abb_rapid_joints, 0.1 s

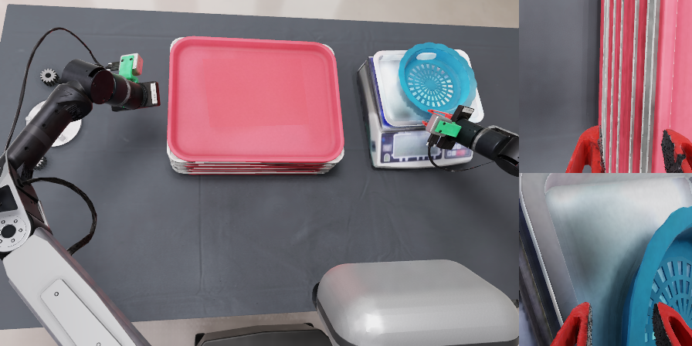R joints 25 112 -74 -33 -29 -28, 550 -372 174, 69 33 -64, 72 -25 65, 24. L joints -36 137 -108 -7 60 -27, 595 328 176, 28 -34 -90, -3 -94 34, 25. Camera 183 206 1010, 27 -14 -95, -7 -99 13
T_ROB_R: MoveAbsJ [24.8,112.2,-74.4,-33.3,-28.8,-27.6], vmax, fine, tool0;
T_ROB_R: g_MoveTo 24.4;
T_ROB_L: MoveAbsJ [-36.0,136.6,-107.8,-7.5,59.7,-26.8], vmax, fine, tool0;
T_ROB_L: g_MoveTo 25.0;

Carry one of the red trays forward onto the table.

T_ROB_R: MoveAbsJ [26.3,114.2,-74.6,-32.1,-32.2,-21.8], vmax, fine, tool0;
T_ROB_R: g_MoveTo 25.5;
T_ROB_L: MoveAbsJ [-35.8,137.5,-109.3,-8.7,59.2,-25.8], vmax, fine, tool0;
T_ROB_L: g_MoveTo 24.8;
